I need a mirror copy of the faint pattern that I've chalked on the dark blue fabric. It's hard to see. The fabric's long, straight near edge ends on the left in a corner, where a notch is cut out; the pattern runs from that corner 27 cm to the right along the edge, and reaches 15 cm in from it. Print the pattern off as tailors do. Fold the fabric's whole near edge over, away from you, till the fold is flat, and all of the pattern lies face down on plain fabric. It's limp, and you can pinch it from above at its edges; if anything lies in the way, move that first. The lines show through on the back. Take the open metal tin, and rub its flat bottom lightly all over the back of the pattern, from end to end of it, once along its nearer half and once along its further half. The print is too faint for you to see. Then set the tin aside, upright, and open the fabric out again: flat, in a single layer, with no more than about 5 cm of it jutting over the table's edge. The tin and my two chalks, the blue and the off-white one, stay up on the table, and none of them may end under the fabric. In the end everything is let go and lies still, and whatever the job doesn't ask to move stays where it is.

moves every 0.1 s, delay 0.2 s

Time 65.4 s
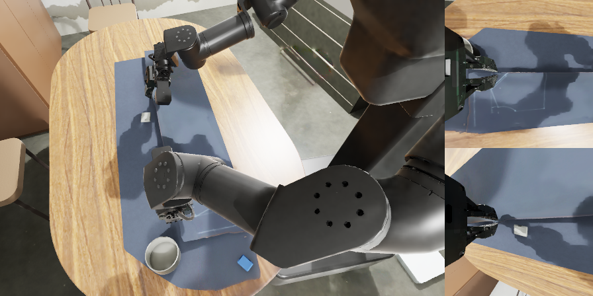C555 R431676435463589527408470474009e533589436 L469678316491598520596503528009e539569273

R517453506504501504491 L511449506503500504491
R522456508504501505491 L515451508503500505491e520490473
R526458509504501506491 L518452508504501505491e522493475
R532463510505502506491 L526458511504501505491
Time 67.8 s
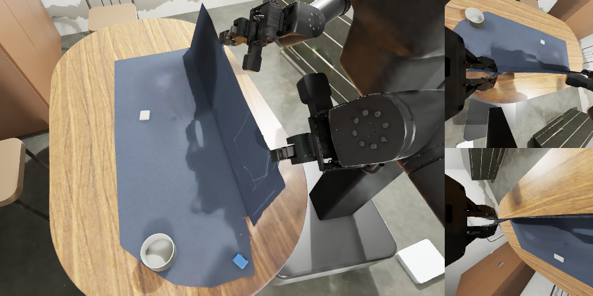C555 R501632457451562561413458474009e601580459 L537634338476587544595512528009e586559241

R532521508501501495491 L529517510502500497491
R530523507500500495491e517490496 L528520509501500497491
R529527507500500495491 L526523508501500497491
R528526507500500494491 L526523508501500496491
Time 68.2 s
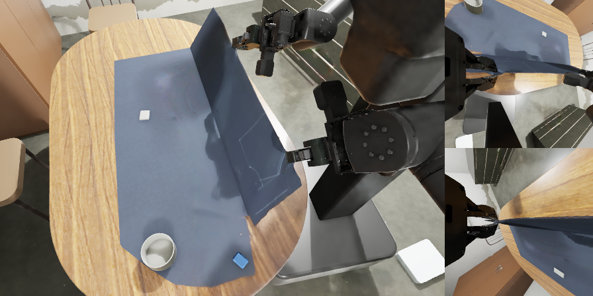C555 R513639461454563563411462473009e608575460 L548641341479586546596509528009e590560241

R525528506498499494491 L523525507500500497491
R523530506497499495491 L522528507499500497491
R522528506498499495491 L521527507499500497491
R519529504497499495491 L517528506499500497491
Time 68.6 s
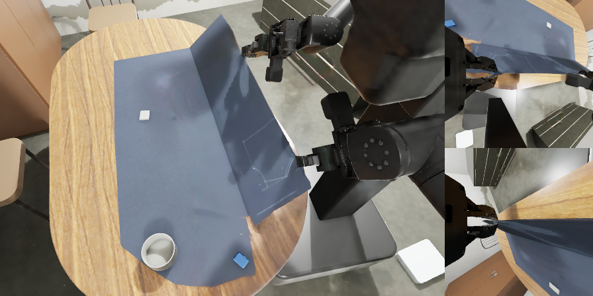C555 R522650464458567561409468473009e612572459 L557651344482587546596505528009e593563243

R517533504496498495491 L516531505498500497491
R516531503496498495491 L514529505498500497491
R513531502495498495491 L512530504497500497491
R510533501493497496491 L509532503497500498491
